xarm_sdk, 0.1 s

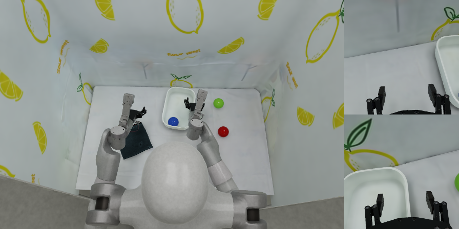R 558 -77 105, 84 -3 -54, -12 -98 -13, 69. L 469 217 183, 81 -12 -57, -14 -99 0, 71. Camera -43 8 1288, 40 2 -92, 5 -100 -1
right.set_servo_cartesian([558.2, -77.1, 105.0, -166.1, -56.3, -18.6])
right.set_gripper_position(832)
left.set_servo_cartesian([469.5, 217.5, 182.7, 179.6, -55.4, -8.0])
left.set_gripper_position(850)

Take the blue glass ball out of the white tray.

right.set_servo_cartesian([557.6, -73.9, 105.2, -165.0, -55.5, -19.1])
right.set_gripper_position(845)
